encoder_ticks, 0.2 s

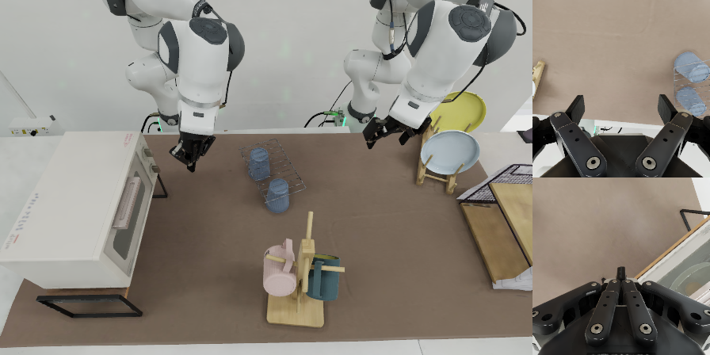R joints 34 4 -9 -94 -17 98 -20, 559 -224 321, 13 -24 -96, 74 -62 26, 0. L joints -26 3 7 -87 -5 83 -22, 519 277 348, -15 -4 -99, 14 -99 2, 88. Camera 1051 -58 916, -61 3 -80, 4 100 1
2440,2092,1942,982,1855,3165,1819,0,1750,2081,2128,1057,1995,2996,1802,88

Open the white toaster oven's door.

2423,2133,1923,1064,1836,3118,1871,0,1750,2081,2128,1057,1995,2996,1802,88
